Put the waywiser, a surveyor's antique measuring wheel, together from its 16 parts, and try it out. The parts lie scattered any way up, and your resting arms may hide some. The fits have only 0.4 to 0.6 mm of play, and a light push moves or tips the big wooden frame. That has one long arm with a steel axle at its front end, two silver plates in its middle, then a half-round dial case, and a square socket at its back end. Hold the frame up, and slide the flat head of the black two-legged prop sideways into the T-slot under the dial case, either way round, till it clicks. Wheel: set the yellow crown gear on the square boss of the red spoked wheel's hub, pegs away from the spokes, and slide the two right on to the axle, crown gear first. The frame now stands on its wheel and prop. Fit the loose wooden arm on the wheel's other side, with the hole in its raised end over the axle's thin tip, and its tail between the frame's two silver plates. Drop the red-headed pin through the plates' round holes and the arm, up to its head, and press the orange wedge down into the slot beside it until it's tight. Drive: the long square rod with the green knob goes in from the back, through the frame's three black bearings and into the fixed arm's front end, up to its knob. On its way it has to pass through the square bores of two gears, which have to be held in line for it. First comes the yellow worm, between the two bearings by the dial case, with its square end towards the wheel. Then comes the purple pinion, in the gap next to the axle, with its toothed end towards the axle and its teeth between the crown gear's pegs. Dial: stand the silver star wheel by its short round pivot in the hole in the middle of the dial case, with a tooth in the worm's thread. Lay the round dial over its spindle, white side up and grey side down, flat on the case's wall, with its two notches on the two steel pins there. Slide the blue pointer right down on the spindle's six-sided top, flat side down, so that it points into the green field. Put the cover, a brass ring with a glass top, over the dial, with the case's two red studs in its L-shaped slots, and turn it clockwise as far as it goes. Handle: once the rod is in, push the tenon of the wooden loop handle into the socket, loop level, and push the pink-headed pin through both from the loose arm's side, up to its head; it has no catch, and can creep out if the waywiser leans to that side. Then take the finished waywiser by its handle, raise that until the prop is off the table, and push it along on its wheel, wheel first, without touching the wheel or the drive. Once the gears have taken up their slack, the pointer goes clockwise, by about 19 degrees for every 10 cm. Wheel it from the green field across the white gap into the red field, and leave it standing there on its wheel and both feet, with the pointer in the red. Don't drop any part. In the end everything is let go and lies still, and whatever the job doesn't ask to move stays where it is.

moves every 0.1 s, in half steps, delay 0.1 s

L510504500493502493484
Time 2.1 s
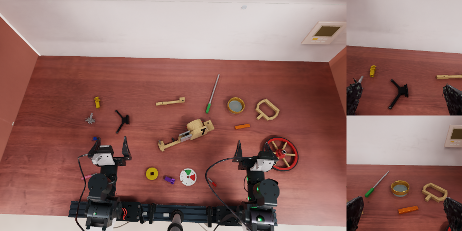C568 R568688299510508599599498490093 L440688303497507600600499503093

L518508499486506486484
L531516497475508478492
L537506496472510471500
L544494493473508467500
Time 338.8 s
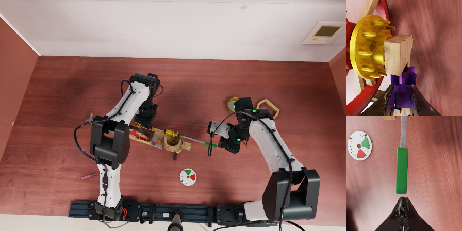C568 R544709298464592489531524592000 L470716325495596473531527591016

L504492501
L502494500
L502494500
L500494502
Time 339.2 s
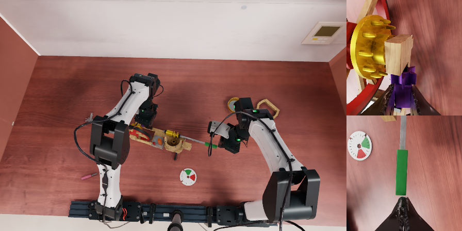C568 R544709298464592489531524592000 L470716325496596473531527591016

hold
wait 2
R494504497498502502500 L498500500
R491508494493504503500 L496500497500500498490
R482508497493504503500 L495500493
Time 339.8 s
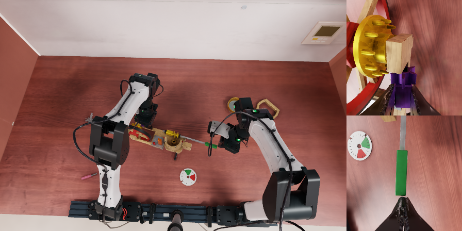C568 R544709298464592488531524592000 L470715325496596473531526591016

R473508502496504501500 L493500491498502498490
R464504506 L493502491
R458502509 L497502491
R451502512 L499504492
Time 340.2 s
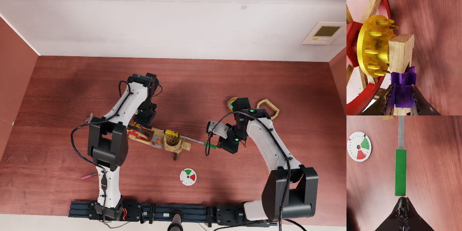C568 R543710298466593487534525591000 L469715325496597474531525592016

R445500515500500510500 L501504492
R444496519500500510500 L503504492497504495490
R450490520502502511500 L503504492
R448490520504500513500 L505504493
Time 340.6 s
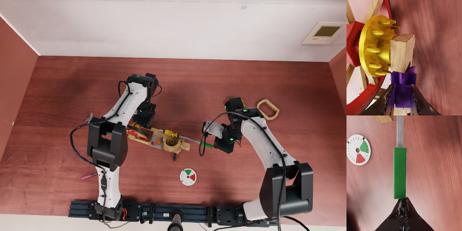C568 R539711298467593486534526591000 L469715325496597474532526591016

R457488517502502511500 L503502496
R464486520505504509500
R464486522505502507500
R468486521505502507500
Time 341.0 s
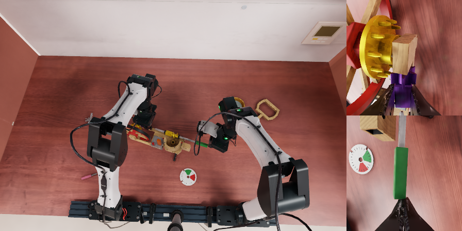C568 R534712299465593485533527591000 L469715324498596473533526591016

R475488518505502507500
R481488517505502507500
R483488515505502507500
R483488515503502505500
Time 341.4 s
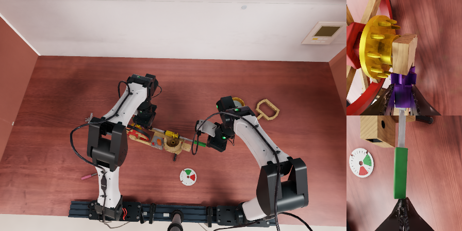C568 R533712299465593485533527590000 L469715324498596473533526591016

R483488515503502505500
R486490512503500505500
R493492507
R495494505
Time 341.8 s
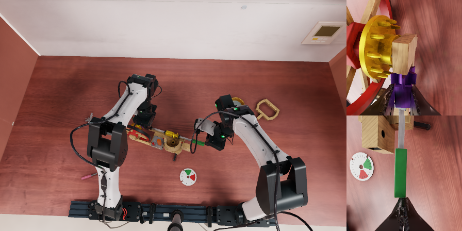C568 R531711301464592486533527591000 L470715324498596473533526591016

R497496504
R497498504
hold
hold
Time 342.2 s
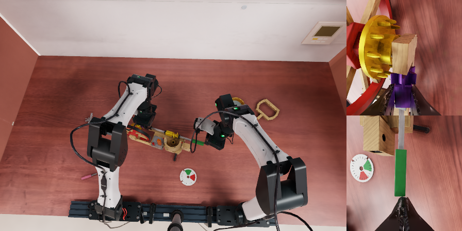C568 R531710301463592487533526591000 L470715324498596473533526591016

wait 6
L500500500
L502500498
L502500498502502500490
L502500498502504500490
L501500496
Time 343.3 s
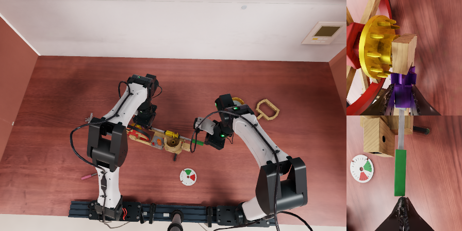C568 R531710302462592487533526591000 L470715324497597474534525591016

R496500499
R492500501
R487500504
R487500506500502500500
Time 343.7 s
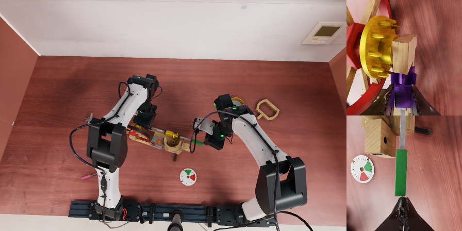C568 R530710301463592486532527591000 L469715324497597474534525590016

R487498508
R485498508
R483498507502504500500
R481498507
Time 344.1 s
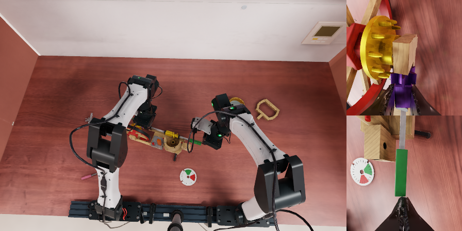C568 R528711302463592486533526591000 L469715323496597474535526590016

R479496507 L504500501
R476496508 L506500499
R472496510 L506500499
R468494511501502506500 L506500499
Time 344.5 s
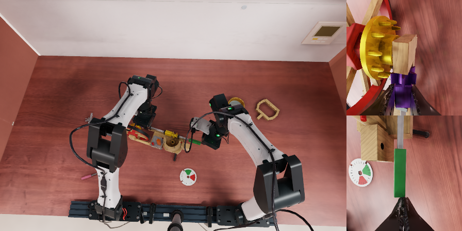C568 R528711302466593487535525590000 L469715324495597474535526590016

R468492509503502509500 L506500499
R468490509502502511500 L506500499
R468490507502500511500 L508500499
R470490507502500512500 L508500499
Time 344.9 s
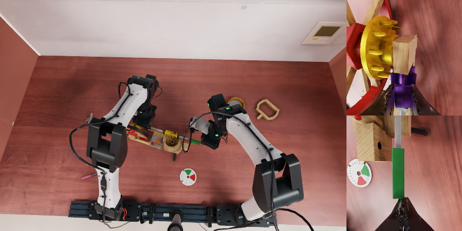C568 R528712302467594487536525590000 L468715324495597475535526590016

R470488507502500512500 L508500499
R470488507502500512500 L508498499
R470488507502500512500 L508500499
R470488507502500512500 L508500499
R470488507502498512500 L508500499
R470488509502498512500 L506500499
R470488509504498513500 L506498499
R470488509504498513500 L506500499
R468488507502498512500 L506500499
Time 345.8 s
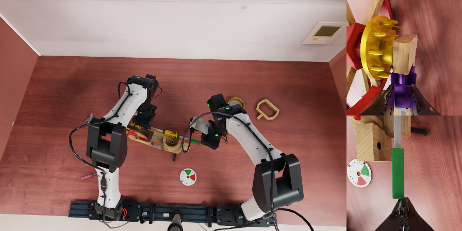C568 R528712302468594487536525590000 L469715324496597474535526590016

R470488507502498512500 L506500499
R477490506502500511500 L506500499
R485492504503500509500 L506500499
R485492504503500509500 L506500499
R489492502501500508500 L506500499
R494494501501500508500 L504500499
R498494500501500506500 L504500499
R499490496500498510500
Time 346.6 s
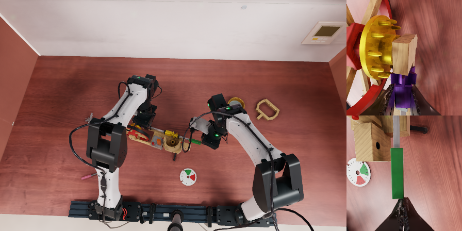C568 R528712302468594487537525590000 L469715324497597474535525590016

R501488492500498514500
R500486490500498514500
R496488487500498514500
R490488484500496512500 L491500503
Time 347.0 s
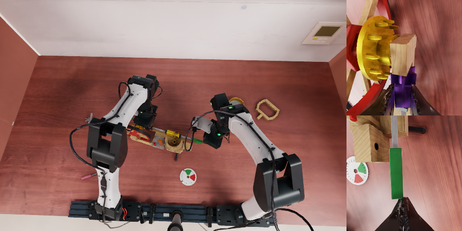C568 R530712303468594488537524590000 L470715323499596474535525590016

R488488484500498512500 L491500503
R488488484500498512500 L491500503
R490488484498498512500 L491500503
R490488486500498512500 L491500503
